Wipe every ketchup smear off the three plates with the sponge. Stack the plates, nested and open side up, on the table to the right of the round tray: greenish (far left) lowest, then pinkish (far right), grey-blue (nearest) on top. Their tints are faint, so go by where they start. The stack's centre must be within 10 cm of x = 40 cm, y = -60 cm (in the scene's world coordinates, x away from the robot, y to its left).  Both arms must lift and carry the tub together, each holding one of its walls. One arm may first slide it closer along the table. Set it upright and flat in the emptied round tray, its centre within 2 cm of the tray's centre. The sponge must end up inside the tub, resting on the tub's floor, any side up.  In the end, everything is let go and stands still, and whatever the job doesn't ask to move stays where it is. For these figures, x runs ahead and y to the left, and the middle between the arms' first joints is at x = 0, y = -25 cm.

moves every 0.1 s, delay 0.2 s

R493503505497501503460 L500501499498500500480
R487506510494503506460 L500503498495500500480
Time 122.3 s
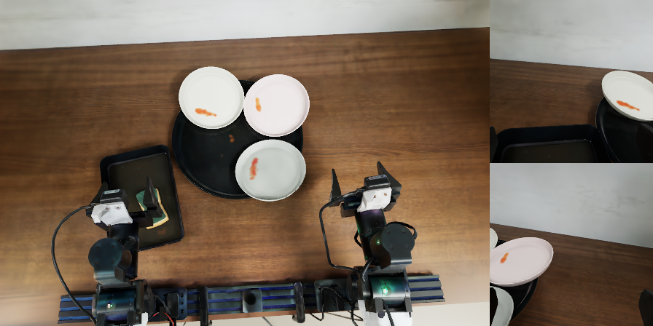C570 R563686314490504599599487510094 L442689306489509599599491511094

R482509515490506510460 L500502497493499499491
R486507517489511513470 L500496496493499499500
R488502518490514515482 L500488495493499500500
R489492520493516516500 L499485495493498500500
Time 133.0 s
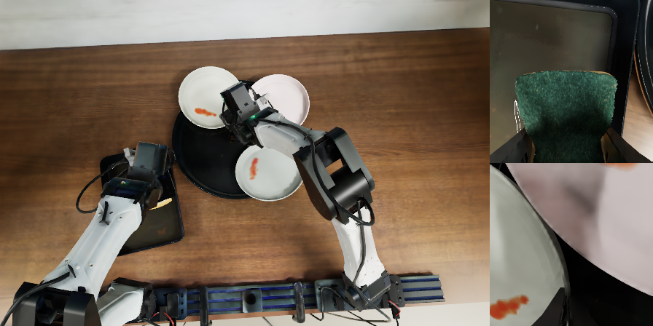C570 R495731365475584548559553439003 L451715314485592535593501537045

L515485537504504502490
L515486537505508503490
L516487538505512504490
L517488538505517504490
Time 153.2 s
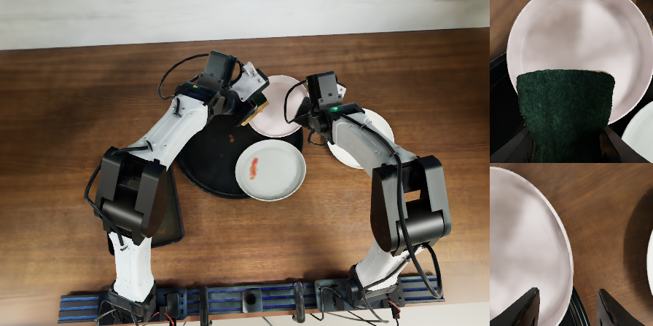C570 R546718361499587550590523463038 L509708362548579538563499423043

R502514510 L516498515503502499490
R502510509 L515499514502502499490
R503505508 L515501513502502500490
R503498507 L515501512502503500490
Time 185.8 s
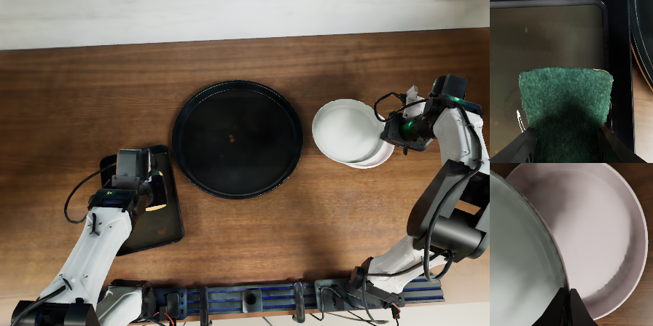C570 R594712344478593530593529479003 L446718309493592540598497522040

R518521502500498503498 L488512498500498504490
R512522503500498502498 L490514497499499504490
R508522503500498502498 L491514498499499503490
R507524503499498502498 L491515497498500503490
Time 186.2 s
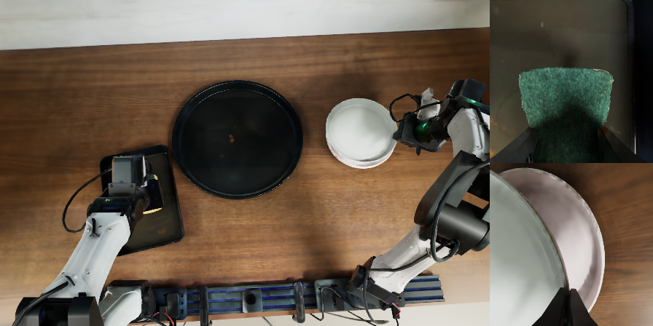C570 R601715345478592531593530477003 L444722309492590542597498524040

R505521501498498503498 L493511498498500503490
R504520501499498502499 L494509499
R503519501 L495508500
R502520501499498502498 L495509499
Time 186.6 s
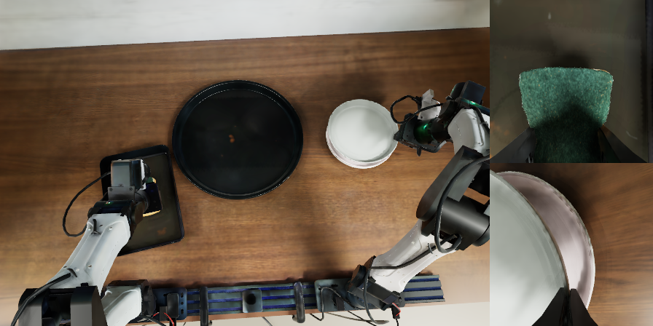C570 R603718346478592531593530478003 L442726309491591541597499524040

R501523498498498503498 L495510498
R501524498497499503498 L494510498
R500522498498499503498 L495508499
R500519497498499503498 L497505499
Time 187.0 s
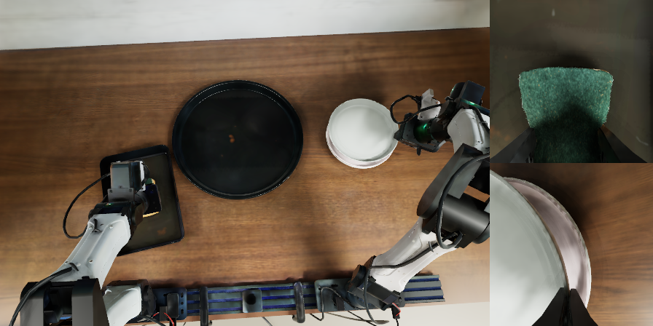C570 R603720348478592532593529479003 L441728308490591541597500524040

R499518496497499503498 L498503500
R498518495497499503498 L498502500
R499518495497499503498 L498502500
R499518495497499503498 L498502500
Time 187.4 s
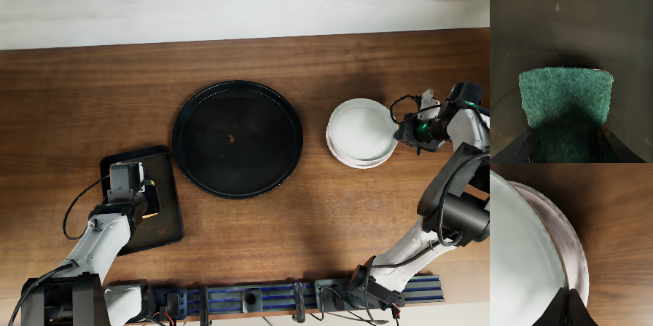C570 R604720348478592533593529479003 L440729308490591541597500524040

R499515495498499503498 L498502500
R498509496
R497505497
R497505496
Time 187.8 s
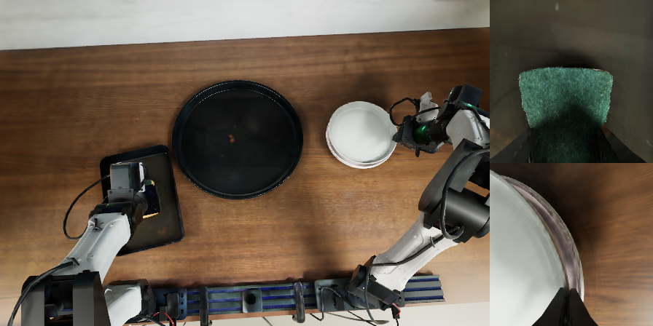C570 R604723348477592532593531479003 L440730308490591541597500524040

R498504497
R499503498
hold
hold
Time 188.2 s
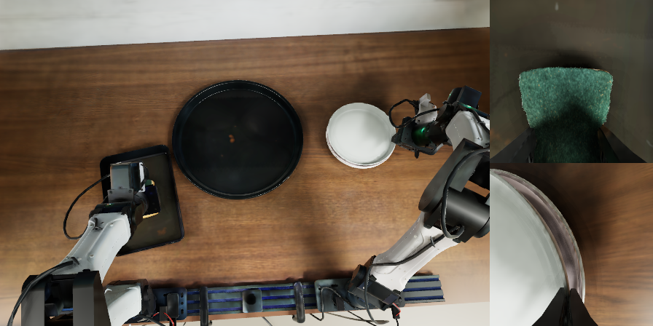C570 R603724347475592531593532479003 L440730308490591540597501524040

hold
hold
R500500500499500500521 L499500500500500500529
R500500500499500500521 L499500500500500500529
R500500500500500500513 L500500500500500500523
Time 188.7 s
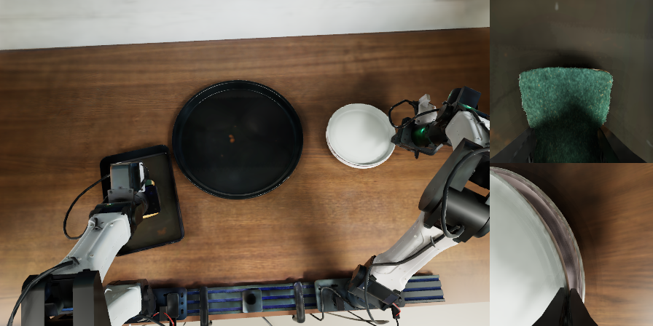C570 R603725347475592531592532479009 L440730308490591540597501524045

R503501499
R503501499
R503501499
R503501499
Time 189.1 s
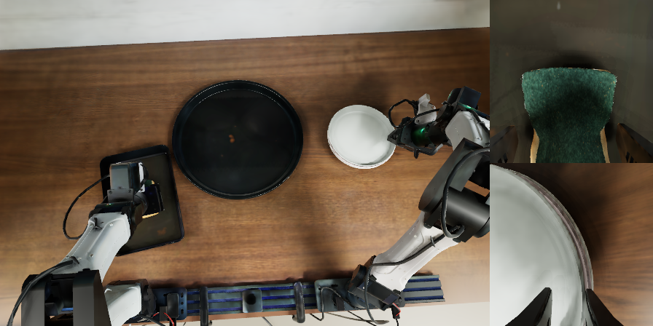C570 R603724347474591531592533480022 L440730308489591540597501524068

R503501499
R504489498499500499520 L501489496
R506478497499500499520 L502478492
R497472498501499498510 L502464493
R487467503506497497500 L500453499505500500500
R476465502507496497500 L490454504505500497475
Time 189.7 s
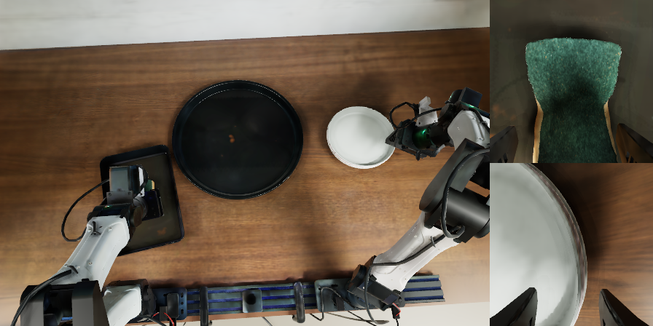C570 R603724344474593526592532477042 L440728302490593534597502524068

R467466499507495497500 L481459506503500494475
R459473496505495499500 L475470505500502492488
R459479494503496500500 L477476507499505490500
R460481494503497500500 L478481507498507489500
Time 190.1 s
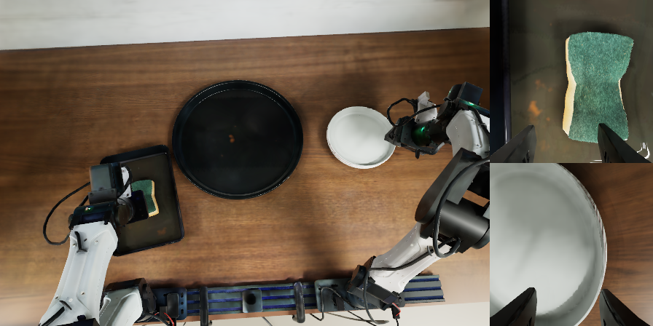C570 R597717343476593528594530483042 L433717299490595531596500529043

R461482494504498499500 L479483507498508489500
R460484494505498499500 L480482508500508490500
R461486494504499500500 L481483508501508491500
R461488494504499500500 L483485509502507492500
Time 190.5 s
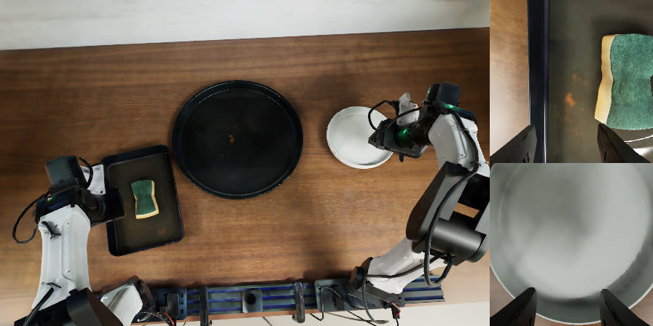C570 R585714340476593528595529487042 L424715297501597522595493529043

R461489494504499500500 L484487509502506492500
R460489493504499500500 L488491510502505493500
R461489492504499500500 L490495511503504495500
R461490492503499501500 L495498511504503496500
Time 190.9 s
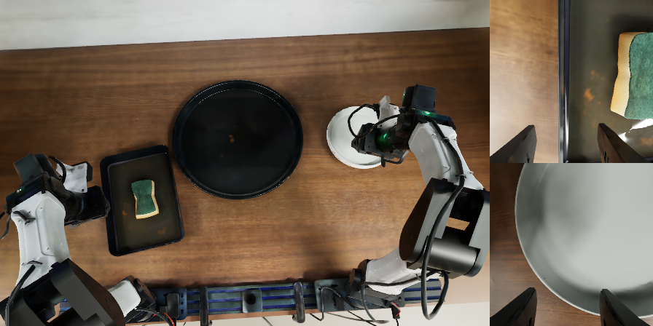C570 R574714337476593528596527491042 L418713297509598518595486527043

R462491492503499501500 L498499510504502497500
R462491493504500501500 L499499512505502497500
R462491492504500501500 L500499511504501498500
R462490491504500501500 L502498509504501497500
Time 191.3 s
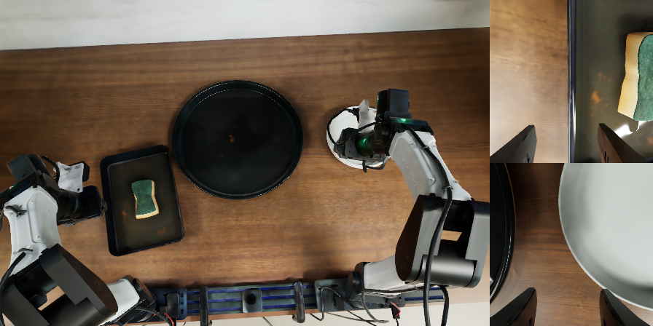C570 R562714334476593528596527495042 L417715298511598517596485525043

R462491491503500501500 L502496508504500497500
R462491491503500501500 L503496507503500497500
R463492491503500501500 L502496507503500497500
R464492491503500501500 L502496507503500497500
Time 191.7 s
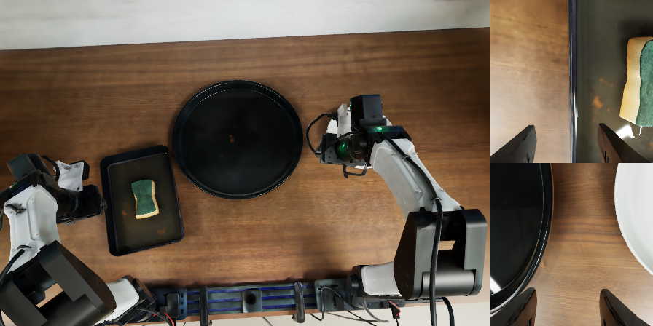C570 R550713332475593528597526499042 L416716298511598518596485524043

R464492491504500501500 L502496507504500498500
R464491491504500501500 L501495506503500498500
R464491490503500501500 L500496505
R464491491503501501500 L499496504
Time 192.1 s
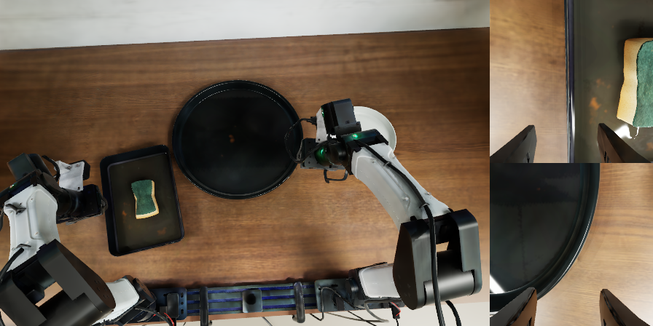C570 R539713329475593528597525503042 L417716299513597519595483524043

R464491492504501501500 L499497502
R463490493504501502500
R463491493504501502500
R463491494503500502500
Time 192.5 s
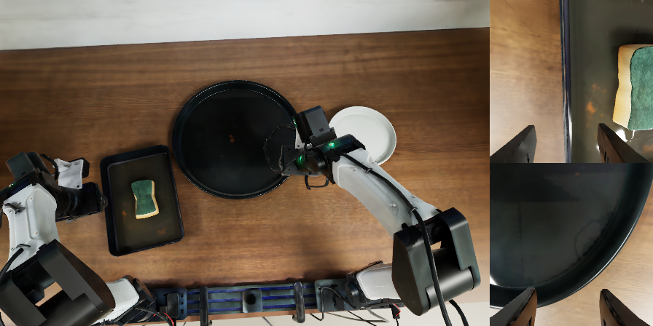C570 R528713325476593528597523507042 L417715300513597521595482524043

R462491495503500502500
R461490497504500502500
R459487498505500502500
R459486499505501502500
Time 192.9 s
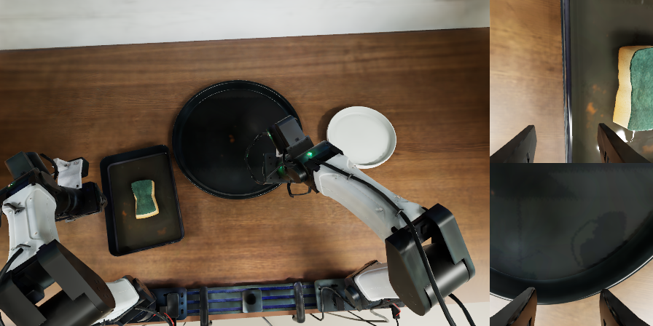C570 R518714320477593527597521510042 L417715300513597521595482524043

R459487499504501503500
R460487498504501503500
R459487497504500503500
R458487496504500503500
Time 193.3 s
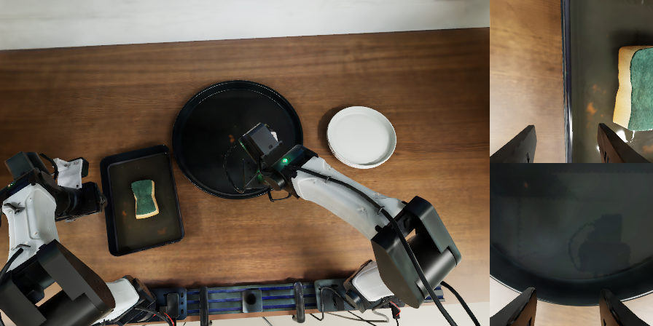C570 R507714318477593528597520513042 L417715300513597521595482524043

R459487496503500503500
R459488495503500503500
R460488494503499502500
R460489492503499502500
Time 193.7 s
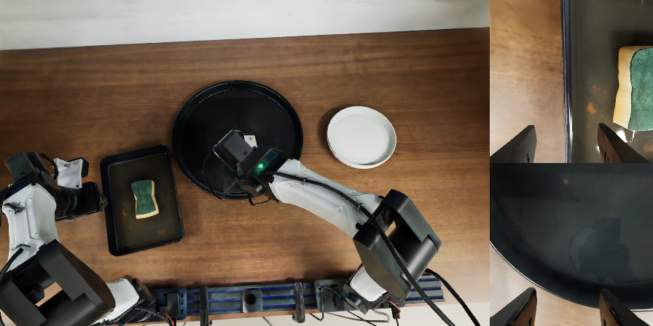C570 R495714316476593530597519516042 L417715300513597521595482524043

R460488492503499502500
R459488492503499503500
R459488492503499503500
R459489492502499502500
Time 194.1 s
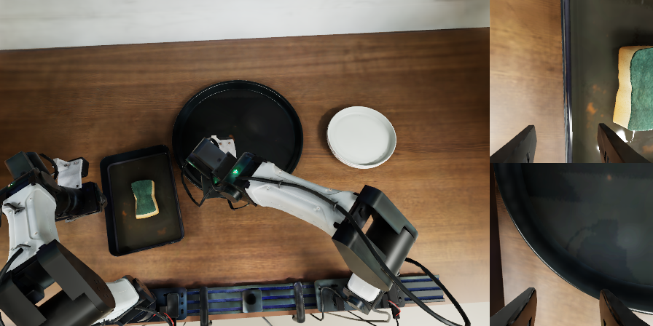C570 R484714313476592530596518520042 L417715300513597521595482524043

R460489491502499502500
R470488494502500503500
R473489495502501503500
R474490496502501503500
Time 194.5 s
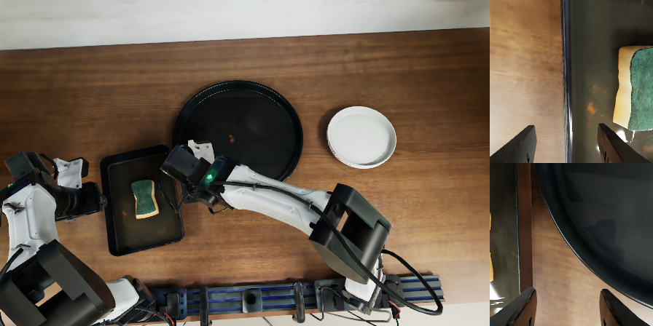C570 R474714311477593530596517523042 L417715300513597521595482524043

R472492495502500503500
R478492493502499503500
R483494496502500503500
R485495499502500503500
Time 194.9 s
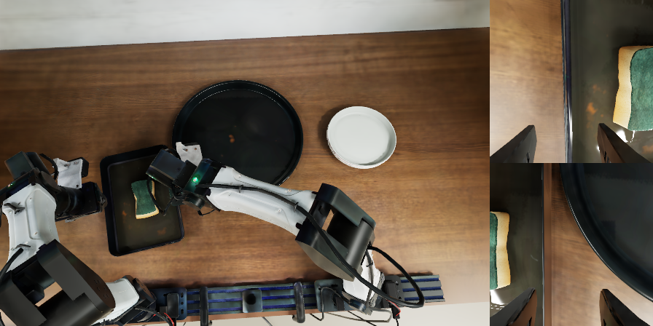C570 R468714310477592530596516524042 L417715300513597521595482524043

R484496500502500503500
R483496499502500504500
R482495500502500504500
R482495499502500504500
